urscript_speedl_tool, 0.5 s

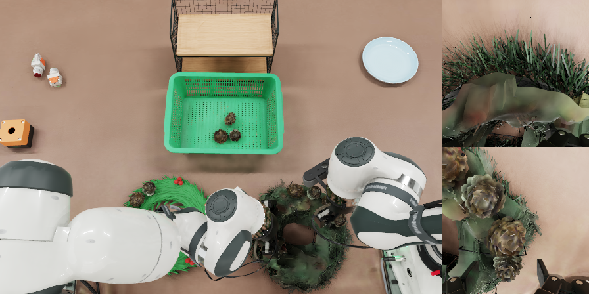R 301 967 165, 19 96 -18, 87 -8 49, 75. L 145 1014 132, 44 90 -1, 3 0 100, 89. Camera 1051, -2 93 36, 100 2 0

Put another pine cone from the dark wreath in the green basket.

speedl(in_tool([-0.001, -0.001, 0.000, 0.01, 0.00, 0.00]), a=5) # right
rq_move(161) # right
speedl(in_tool([-0.001, 0.000, 0.000, 0.00, 0.00, 0.00]), a=5) # left
rq_move(1) # left
